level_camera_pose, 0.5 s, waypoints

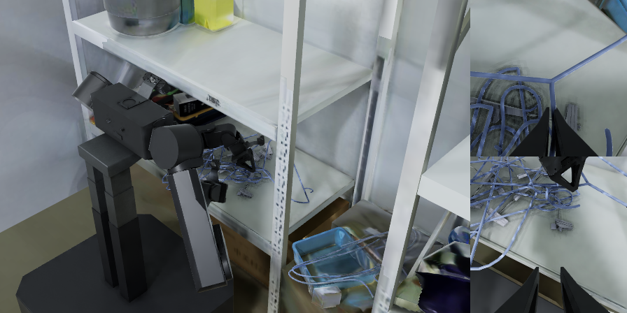R -51 1293 1565, 31 60 74, 94 -7 -34, 23. L 65 1321 1725, 54 83 -15, -8 -12 -99, 5. Camera 1410, 0 59 81, 100 0 0
R487823641531560574594493466023 L516830681554583485492488401005

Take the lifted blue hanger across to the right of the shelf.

R491824633546551573586495449024 L529832676553584490497489401000
